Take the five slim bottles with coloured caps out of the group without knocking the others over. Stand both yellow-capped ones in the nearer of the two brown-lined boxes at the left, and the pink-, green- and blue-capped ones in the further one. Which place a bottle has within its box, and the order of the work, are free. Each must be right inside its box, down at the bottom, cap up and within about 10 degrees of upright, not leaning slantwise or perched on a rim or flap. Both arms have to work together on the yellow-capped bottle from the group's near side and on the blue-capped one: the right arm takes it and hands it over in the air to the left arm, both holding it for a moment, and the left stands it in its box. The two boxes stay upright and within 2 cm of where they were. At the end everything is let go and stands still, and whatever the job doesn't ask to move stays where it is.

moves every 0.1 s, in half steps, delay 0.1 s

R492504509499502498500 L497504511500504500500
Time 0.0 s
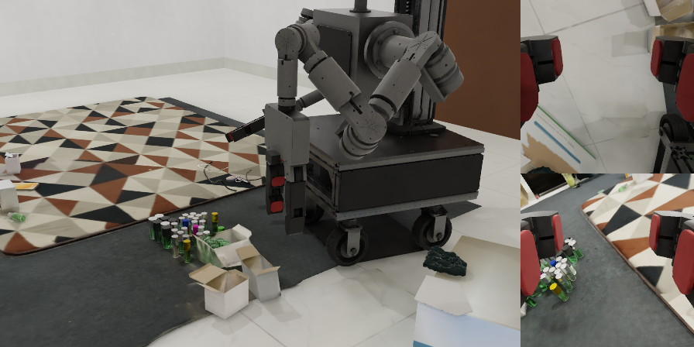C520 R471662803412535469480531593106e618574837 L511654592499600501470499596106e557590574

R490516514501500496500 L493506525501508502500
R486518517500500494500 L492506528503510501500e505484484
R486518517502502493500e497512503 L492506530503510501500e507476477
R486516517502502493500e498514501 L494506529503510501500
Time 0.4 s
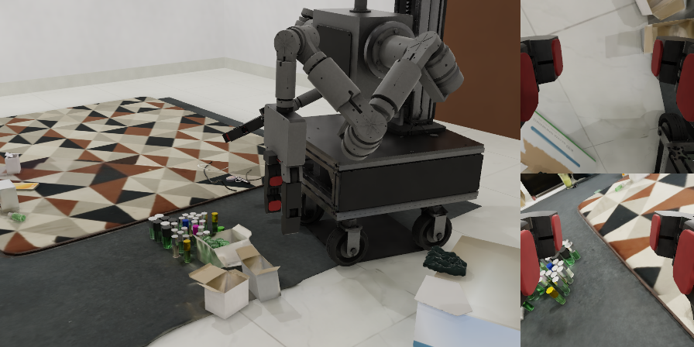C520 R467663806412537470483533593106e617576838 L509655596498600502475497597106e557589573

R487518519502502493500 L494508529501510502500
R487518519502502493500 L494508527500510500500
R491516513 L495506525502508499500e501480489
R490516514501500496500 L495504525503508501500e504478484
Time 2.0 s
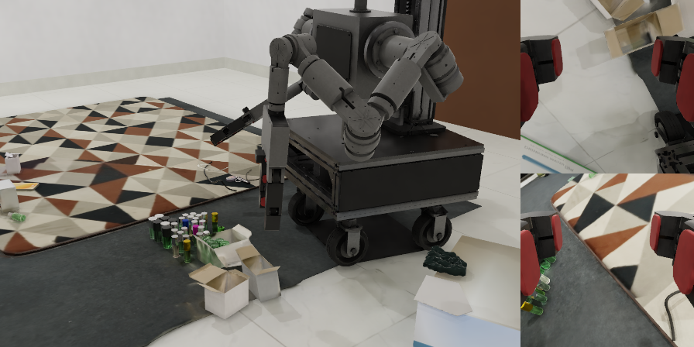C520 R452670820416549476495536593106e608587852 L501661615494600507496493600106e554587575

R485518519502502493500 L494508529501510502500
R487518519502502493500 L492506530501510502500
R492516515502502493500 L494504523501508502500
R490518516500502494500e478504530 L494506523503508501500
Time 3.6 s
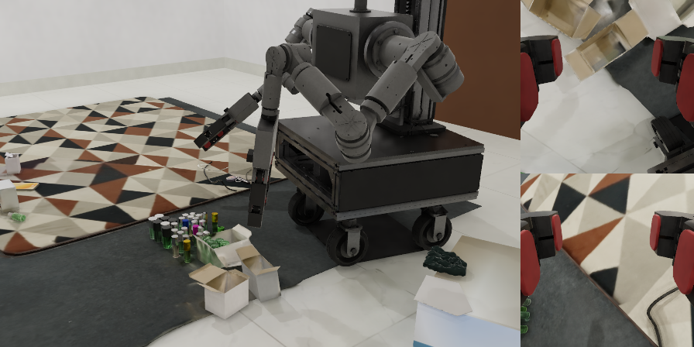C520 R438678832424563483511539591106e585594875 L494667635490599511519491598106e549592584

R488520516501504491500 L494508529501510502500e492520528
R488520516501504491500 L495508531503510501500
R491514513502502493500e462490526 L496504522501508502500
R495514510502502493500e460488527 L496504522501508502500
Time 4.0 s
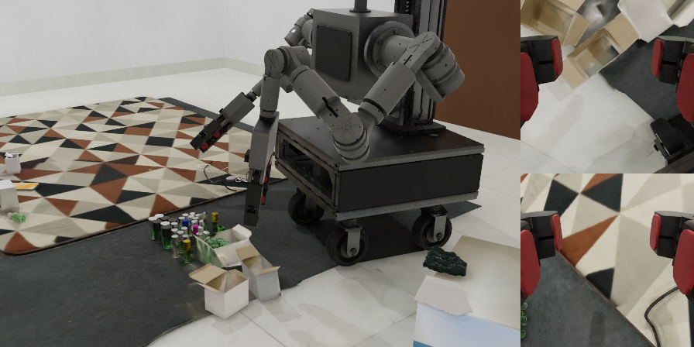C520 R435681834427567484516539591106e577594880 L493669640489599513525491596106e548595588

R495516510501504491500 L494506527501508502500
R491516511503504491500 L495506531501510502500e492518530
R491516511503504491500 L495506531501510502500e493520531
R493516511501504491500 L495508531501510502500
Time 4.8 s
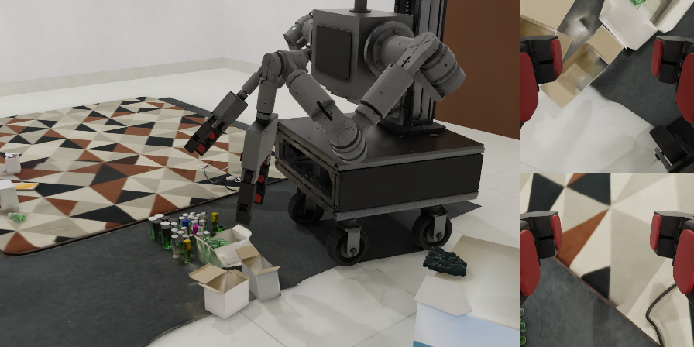C520 R430685835434574487526538589106e560591888 L489672650487598515536491593106e546599595

R495512506501504491500 L496506528501508502500e497522532
R495512506501504491500 L495508533501510502500
R495512506501504491500 L494506529501510502500
R497512505501504491500 L494506527501510502500
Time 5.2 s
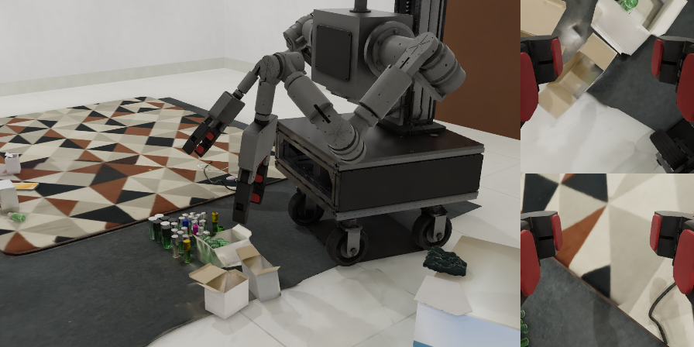C520 R429686834438578488530538588106e552590890 L487674655486598516541491591106e545601599

R495510506501504491500 L495506531501510504500e498516528
R495512506501504491500 L495506531501510504500e499520532
R495510506502502493500 L497506524501508502500
R499508503502502493500 L497504524501508502500
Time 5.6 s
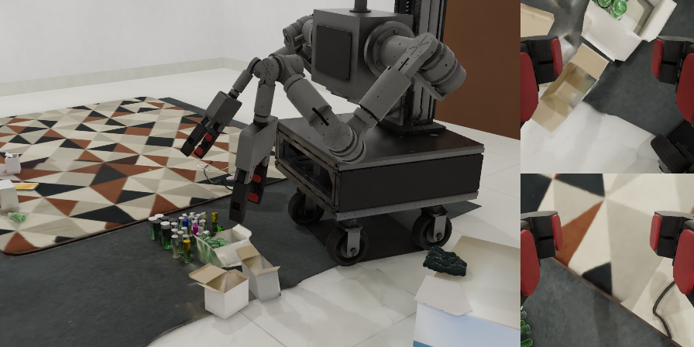C520 R428688833442581489535536586106e544589890 L486676660485597517546491588106e545604603

R500508500501504491500 L494504527501508502500
R499508498501504491500 L493506531501510502500
R499508498501504491500 L495506531501510502500e498510528
R499508498501504491500 L495506531501510504500e501514529
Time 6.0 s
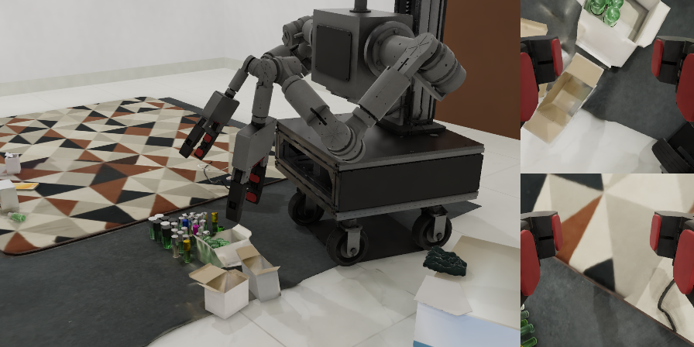C520 R427689831447584490539535585106e537590890 L483677665484597518551492586106e545604606

R499508498501504491500 L494506533501508504500
R499508498501504491500 L494506529499508503500
R501508502502504493500 L497504524501508502500
R504506499502504493500 L495504525501508502500
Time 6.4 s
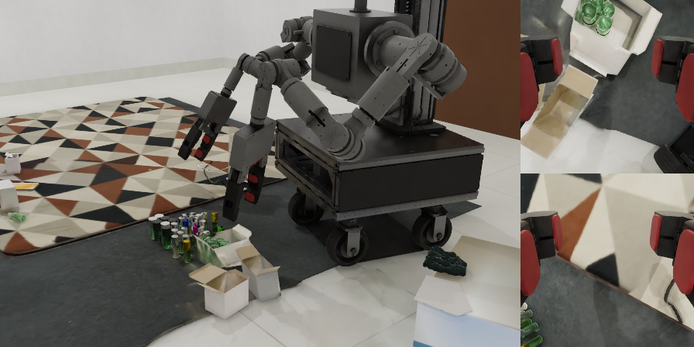C520 R427690829451587491544533583106e530593888 L482679670483597519555493583106e544606610

R504506492501504491500 L494504527501510502500
R505506488501504491500 L495504531501510502500
R503506491501504491500 L495504531501510504500e499508523
R503506491501504491500 L495506531499510504500e501510525
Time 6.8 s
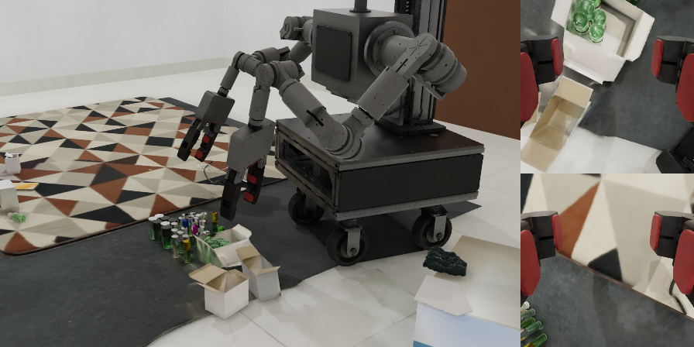C520 R427690826456589492548531582106e524596884 L480681674483596521560494580106e544606612

R503504491501504491500 L495506531499508503500
R505506490501504491500 L493504531501508502500
R505506494502504493500 L495504525501508502500
R506504492500504494500 L495504525501508504500
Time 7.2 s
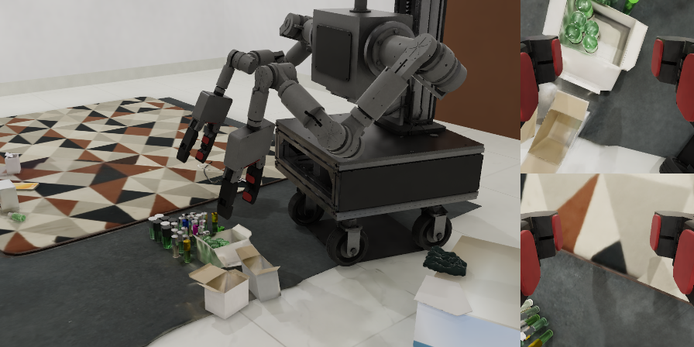C520 R428690823461592493552528580106e518600880 L478683680482596522564495577106e544607616

R507502487500504492500 L494504529501510504500
R507502483501504491500 L495504531501510504500
R507502483501504491500e471524467 L495504531499510503500
R509504482501504491500e473524467 L493506531499508503500e499504525
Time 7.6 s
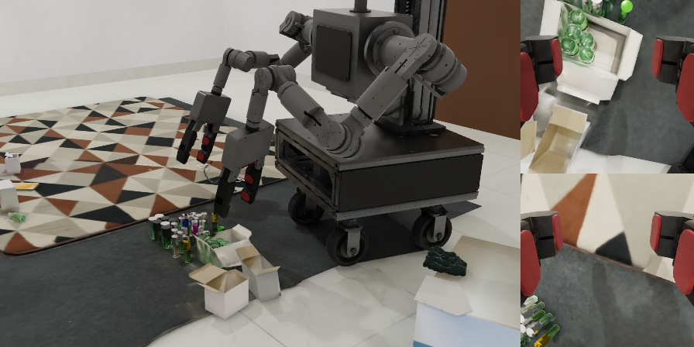C520 R429690818465594493556526579106e512602875 L476684684481595523568497573106e543607618

R509504482501504491500 L494506533501508504500e501506525
R507502483501504491500 L494504533501510504500
R507502489500502494500 L497502524501508502500
R507502489500502494500 L497502524501508502500
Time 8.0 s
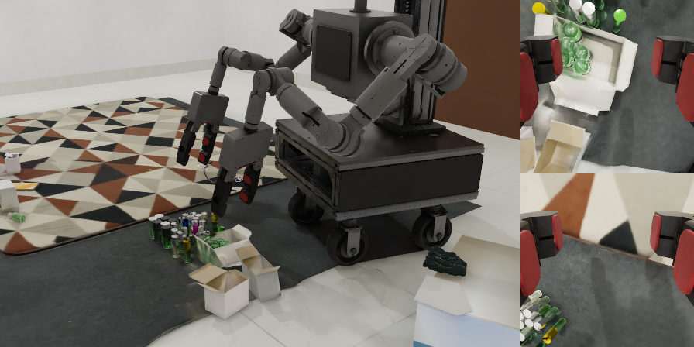C520 R430690813470595494559524577106e506606869 L474686689480595524572498569106e543607621

R510502484502504493500 L496504528501508504500
R511500480502504493500 L495504531499510504500
R511500480502502493500 L493504531499510504500
R509500481500504492500 L494504533501510502500
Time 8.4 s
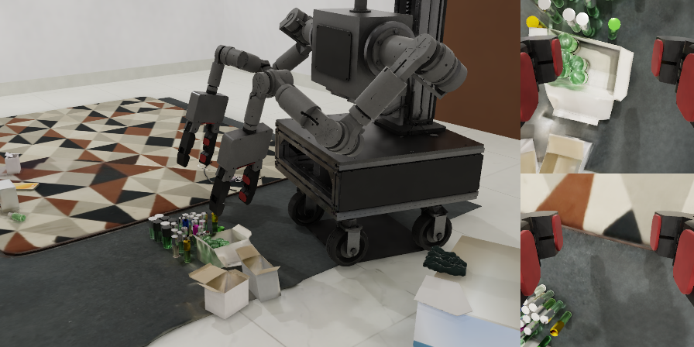C520 R431689808474596494562521575106e502607864 L473687694479594525576500565106e543607623

R511500480500504492500 L493504531501508502500
R511500480502504493500e479512465 L495504531501508504500e503506524
R509502487502502493500e484512469 L498502526501508504500e505508522
R508502485500502494500 L498504526501508502500
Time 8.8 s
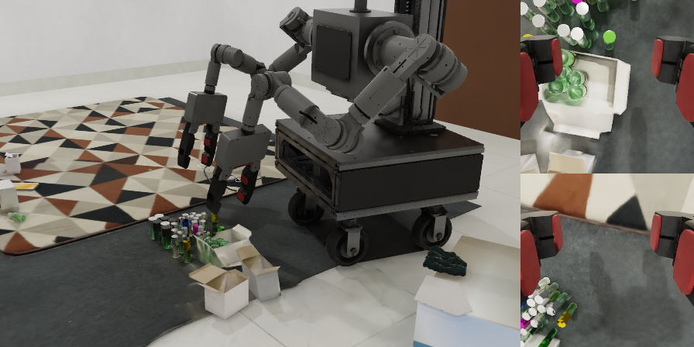C520 R433689802479598494565519573106e497608858 L471689699478594526579502561106e543607627

R509500482500502494500 L494504529499508503500
R511500480502502493500 L493504531499508504500
R511500480502504493500 L493504531501510504500
R511500480500504494500 L495504531501510504500
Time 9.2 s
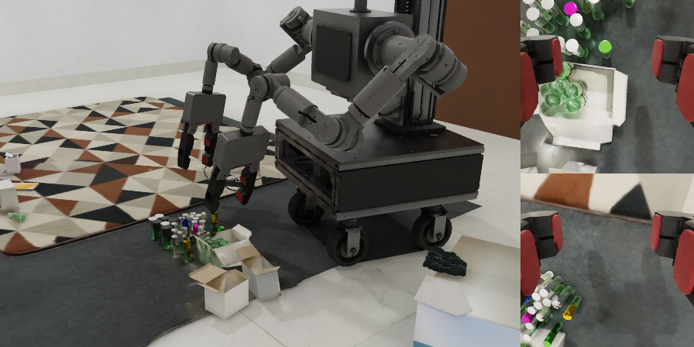C520 R434688798483598494568516572106e493609852 L469691704477593527582504557106e543607630

R511500482500502494500 L495504531499508504500
R511500482502502493500 L495504531499508504500
R510500484503502495500 L496502526501508502500
R510498484501502496500 L498504515
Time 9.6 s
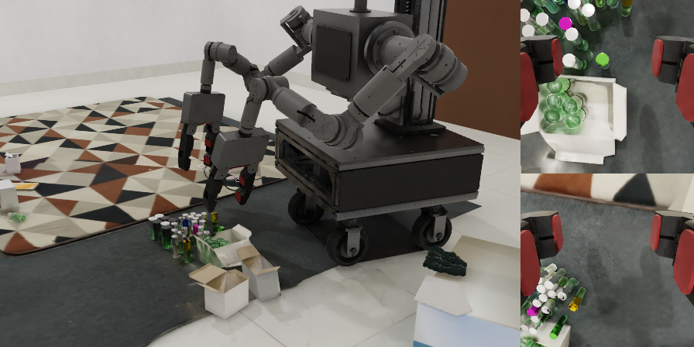C520 R436687792486599494570514570106e489609847 L467692709476593528585506552106e542606633

R510498484500502494500 L503506510e508508512
R509500482500502494500 L504508505e510512512
R511498480503502495500 L504508505
R511498480503504495500 L504508505
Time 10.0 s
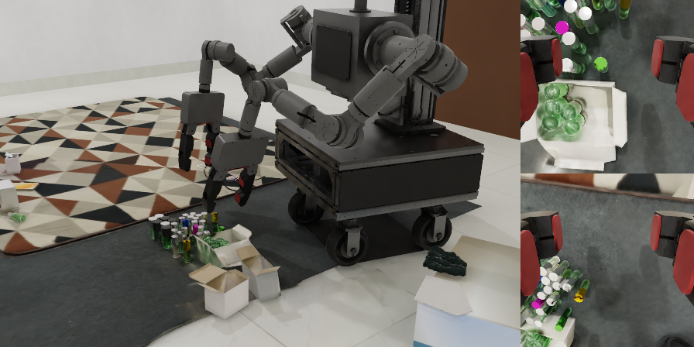C520 R437686787489599493571512569106e487608842 L467694710476593529586506551106e543607634

R511498480500504494500 L504506505
R511500482500502494500 L504508505
R510500486 L504506505
R508500485501502496500 L502500506
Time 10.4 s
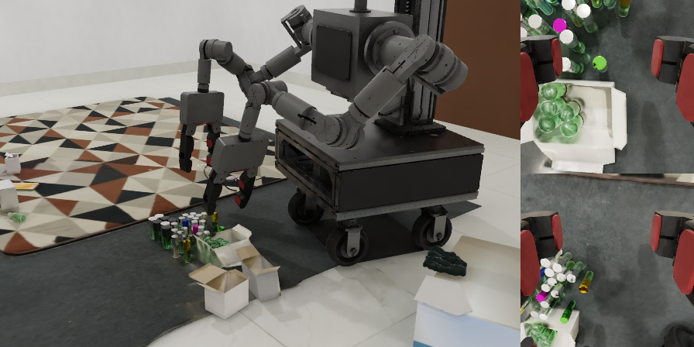C520 R439685782493599493573510567106e484607837 L467696710476593529586506551106e544608635

R509498482502502493500 L502496506
R511498480502502493500 L504496505
R511498480e495504470 L504496505
R511498482501502496500e497504471 L504496505
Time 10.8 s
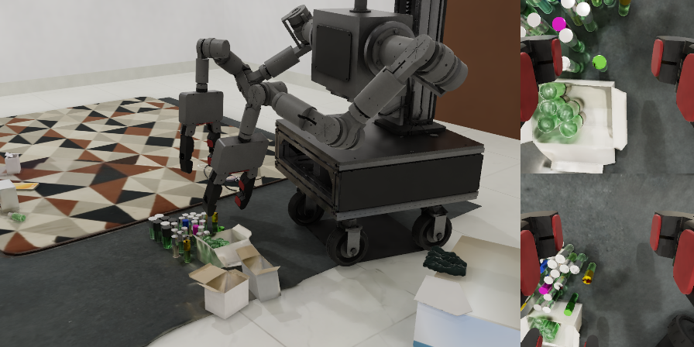C520 R441683776496600493574508566106e482606832 L467697710476593529586506551106e544608635

R511498480500502494500 L501498504
R509498482501502496500
R508500485501502496500
R509500489
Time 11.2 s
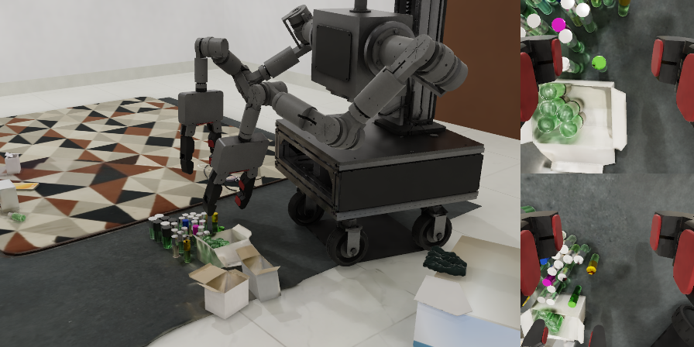C520 R442682771498600492576506565106e481606826 L467697711476593529586506551106e544608635

R509500489503502495500 Le504506507
R509500489 Le504506507
R506500492
R506502494501502497500
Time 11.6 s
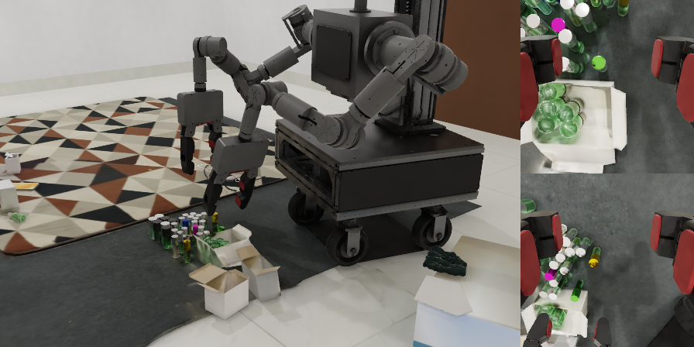C520 R443681767501600492577504564106e479605822 L467697711476593529586506551106e544608635

R506502494e502506480
R505502496501500496500e504506480
R505502496
R506502498
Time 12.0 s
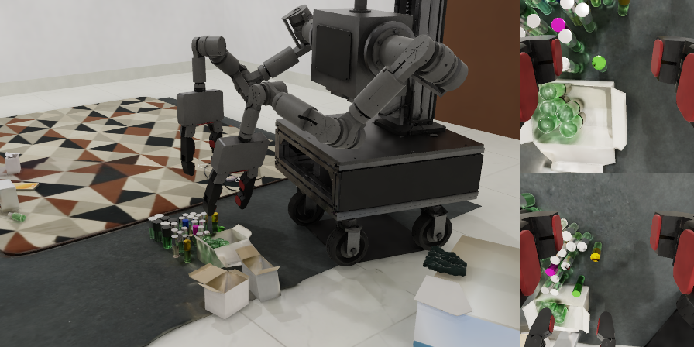C520 R444681765502600492577503563106e479605819 L467697711476593529586506551106e544608635

R504502501501502497500
R504504501
R504504501
R504502501
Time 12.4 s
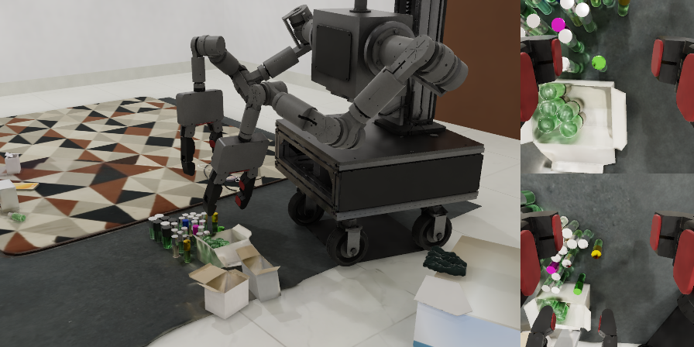C520 R445680763503600492578503563106e479605817 L467697711476593529586506551106e544608636

R503502503
R503504503
R503504503e504506486
R503504503501500497500e504506484
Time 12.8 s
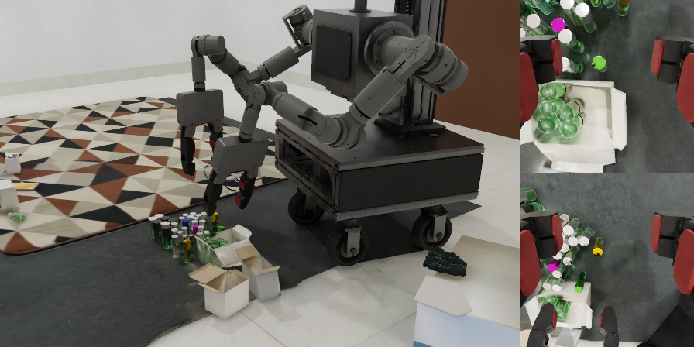C520 R445680762503600492578503563106e479605816 L467697711476593529586506551106e544608636

R503504503
R506504505
R503504503
R503504503
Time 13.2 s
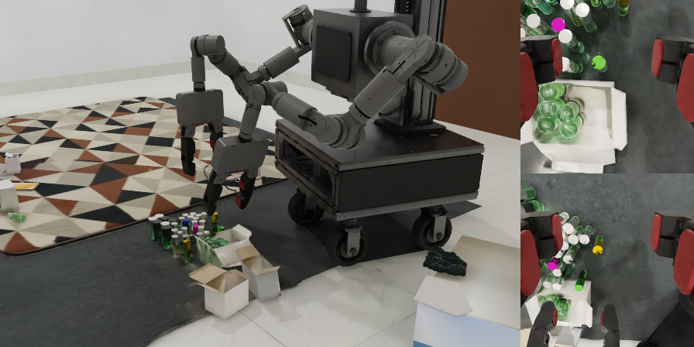C520 R445680761504600492578502562106e479605814 L467697711476593529586506551106e544608636

R503504503501502497500
R503504503
R503504503
R503504503
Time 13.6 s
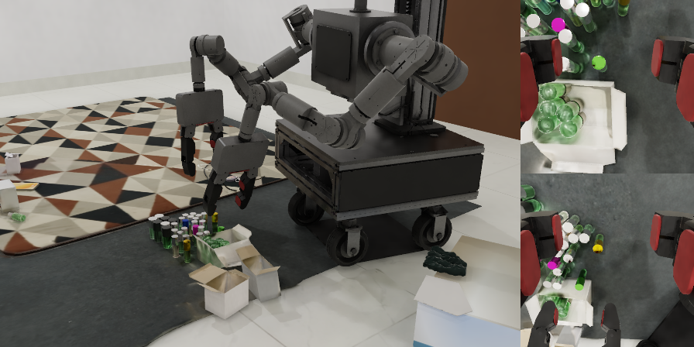C520 R446680760504600492579502562106e479605814 L467697711476593529586506551106e544608636

R504504505
R502504508
R502504508
R502506508
R500506508
R502502506
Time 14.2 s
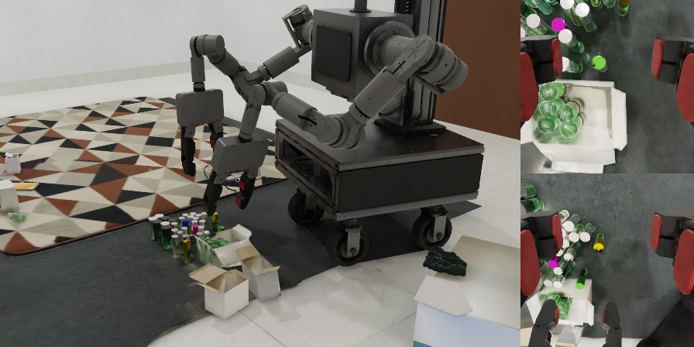C520 R446679760504600492579502562106e479605813 L467697711476593529586506551106e544609636

hold
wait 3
L508508504
L516516505498500501500
L520520504
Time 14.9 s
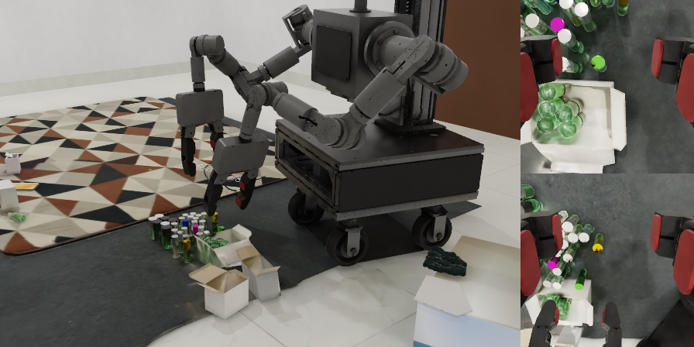C520 R446680760505600492579501562106e479605813 L468697711476593529586506551106e545609636

L519522507498502501500
L516520505
L509522501
L502526499e516516510
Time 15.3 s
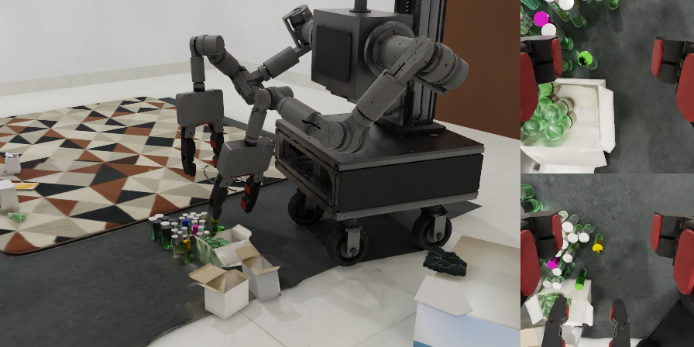C520 R446680760505600492579501562106e479605813 L472701713476593528586507550106e548612636

L500528500e517516514
L502526499
L500526500
Re503504489 L500528500
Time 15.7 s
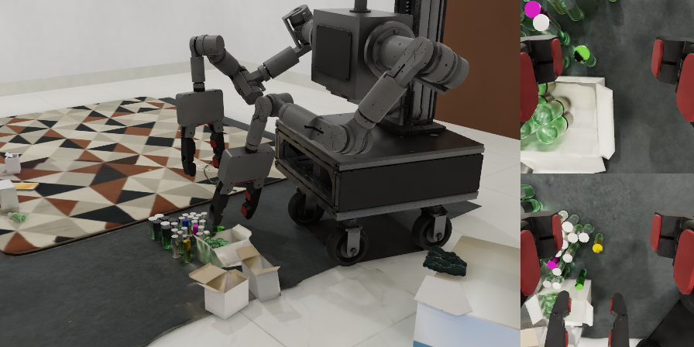C520 R446680760505600492579501562106e479605813 L472707712476593528586507550106e550615638

Re503504489 L500522500
L500522500
L498526501
L500522500
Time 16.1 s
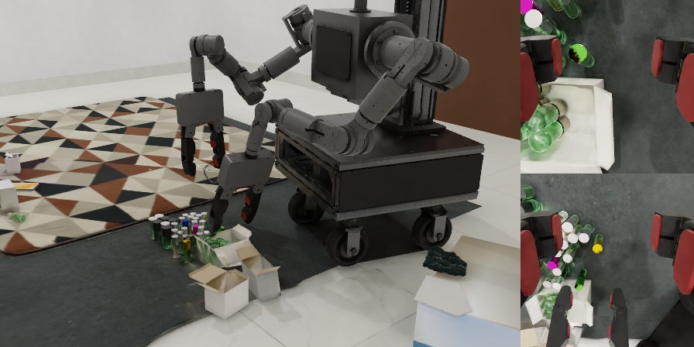C520 R446680760505600492579501562106e480605812 L472712712476593528586507550106e551616638

L500522500e509508508
L500526500e509508508
L500522500
L500510500
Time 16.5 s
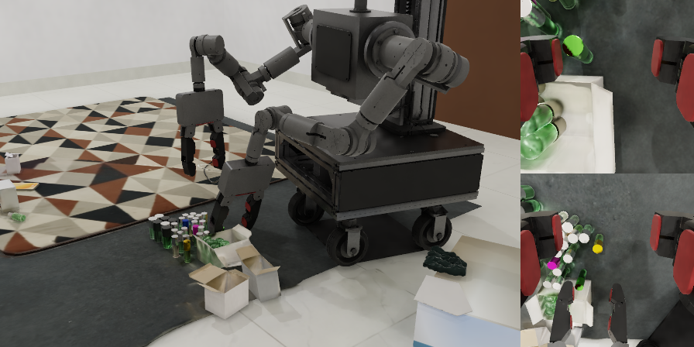C520 R446680760504600492579501562106e480605812 L472718712476593528586507550106e552617639

hold
L496500499499498503500
L491500499
L491500499498498501493
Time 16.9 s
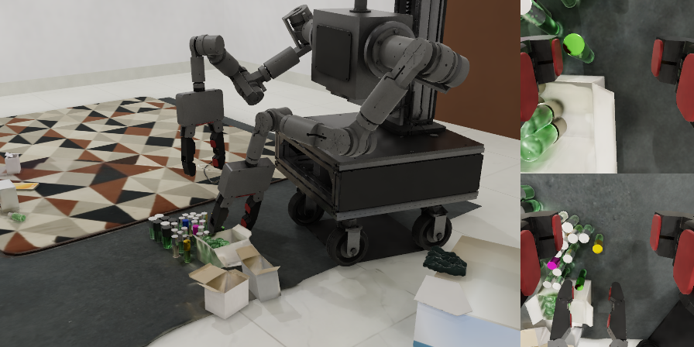C520 R446680760504600492579501562106e480606812 L472718711475593527586508550106e553617639

L493500498498498501493
L495500497501498502505
L497502499500500500495
L494502500500500500506
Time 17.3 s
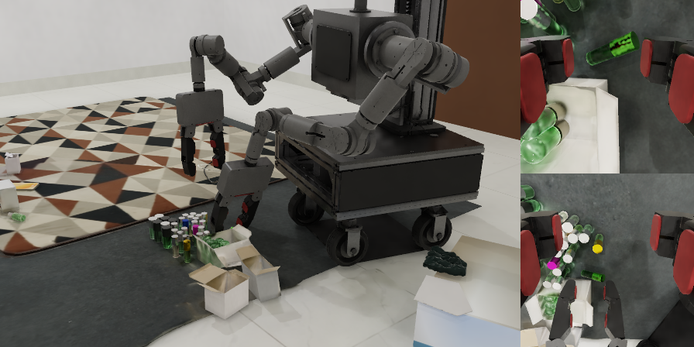C520 R446680760505600492579501562106e480606812 L470718712474593527585509551093e552616639

L489502497501500502495
R506508494503492501500 L489500497499500503493
R514514485504484505500 L491500499
R517514482502482508500 L492500500
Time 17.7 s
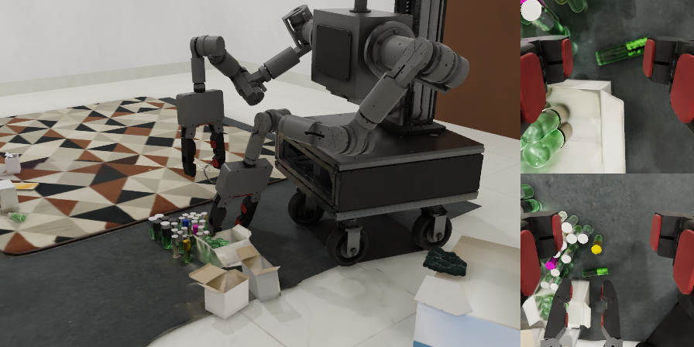C520 R447681760504600493577501564106e480606812 L469719711474593526585510551088e551615639

R512510486502486506500 L494500500
R512512486504486505500 L494498500501500502495
R516514483504482505500 L496500499499500503491
R517516480502480506500 L494500500499500503518
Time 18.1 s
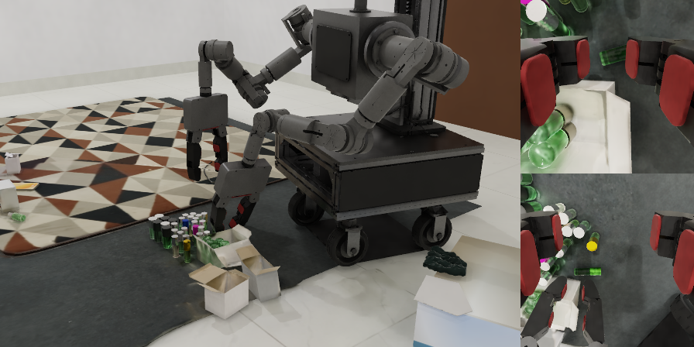C520 R450683757500600496568503573106e482608810 L467718711473593526585511551065e550614638

R512512486502486506500e515516487 L496500499
R512512486504486505500e516514485 L496500499
R516514483504484505500 L496500499498500501492
R517514482504482507500 L496500499499498503492
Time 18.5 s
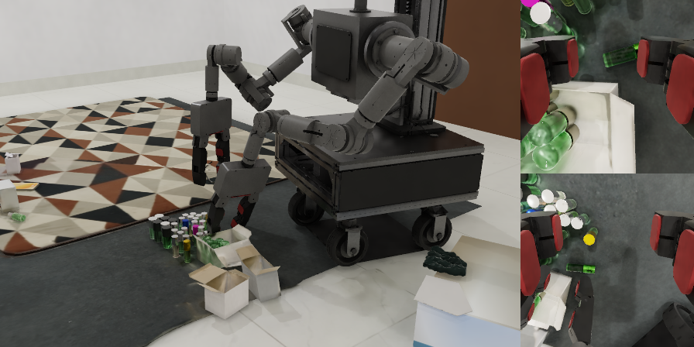C520 R453686753497600498559504581106e485611807 L467719710472593525585512551058e550614639

R512510486504486505500 L496498499499498503522
R512512486504486505500 L498500501500500500492
R516514483504484505500 L500502500500500500506
R517514482504482505500 L500502500
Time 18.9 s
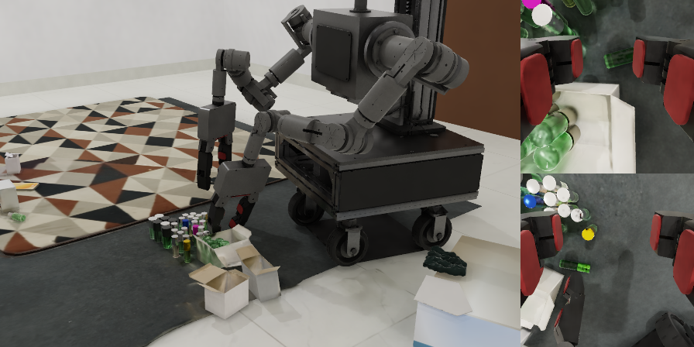C520 R456689750493600500550503587106e487612805 L466719711471593524585513551065e549614639

R512510486504486505500
R512512486504486505500 L500500500500500500460
R516514483504482505500 L498500501500500500460
R517516480506480505500 L500500500500500500496
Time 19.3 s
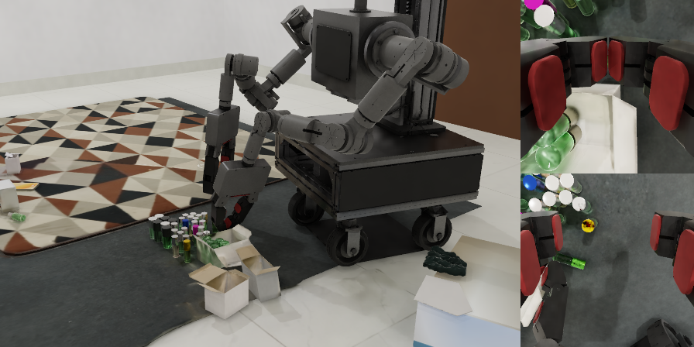C520 R459691747489599502539503592106e489614803 L466719711471592524585513551016e549614639

R512512486506486505500 L500500500500500500483
R506516492501494502500 L500498500
R501524497 L500496500
R502528499 L499496498
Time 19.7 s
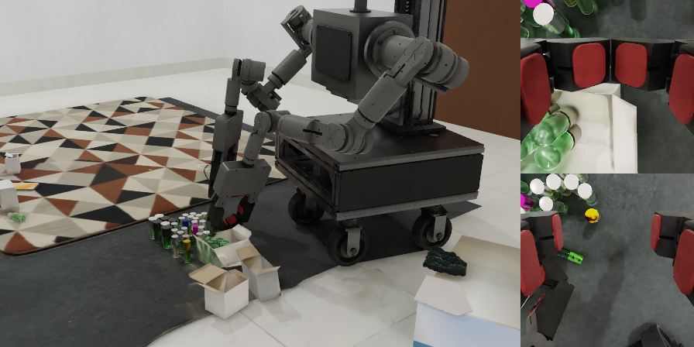C520 R461695744487599503531502595106e491615801 L466719711471593524585513551002e549614639

R500516500 L500484500
R500506500 L500474500
L498482501
L500482500
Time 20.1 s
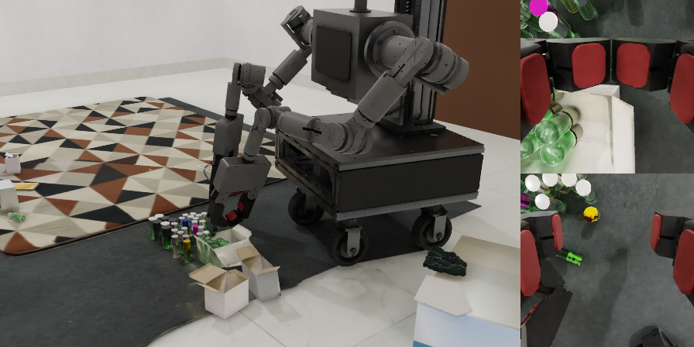C520 R462697744487599502531502595106e492616802 L466715711471592525585513551001e549613638

L500474500
L500470500
L500472500e501500504
L499472498e501500504
